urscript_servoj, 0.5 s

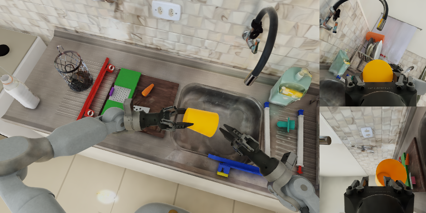R joints -35 22 -27 115 152 -21 -16, 455 -51 335, 46 88 8, -2 10 -99, 37. L joints -2 -23 72 -94 -107 -13 54, 473 67 313, 25 -95 17, -86 -14 49, 72. Camera 173 102 1025, 40 11 -91, 27 -96 0
servoj([-0.6060, 0.3779, -0.4641, 2.0134, 2.6456, -0.3625, -0.2719]) # right
rq_move(162) # right
servoj([-0.0345, -0.4098, 1.2618, -1.6444, -1.8636, -0.2308, 0.9505]) # left
rq_move(75) # left

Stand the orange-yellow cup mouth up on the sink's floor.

servoj([-0.5852, 0.4455, -0.4657, 1.9981, 2.6365, -0.3328, -0.2284]) # right
rq_move(164) # right
servoj([-0.0335, -0.4098, 1.2592, -1.6444, -1.8650, -0.2313, 0.9502]) # left
rq_move(176) # left
